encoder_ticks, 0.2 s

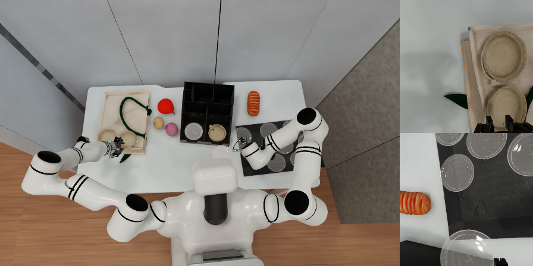R joints 78 80 5 119 45 -69 33, 305 -157 119, 36 -2 -93, -93 7 -36, 4. L joints -44 -39 2 -95 -107 9 84, 332 404 120, 34 -7 -94, 92 -19 34, 23. Camera -40 37 1278, 34 0 -94, -4 -100 -1
2933,2962,2102,3397,2561,1268,2424,4,1544,1605,2075,972,833,2148,3001,23

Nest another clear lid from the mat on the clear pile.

2995,3021,2140,3351,2623,1237,2424,0,1544,1605,2075,972,833,2148,3001,23
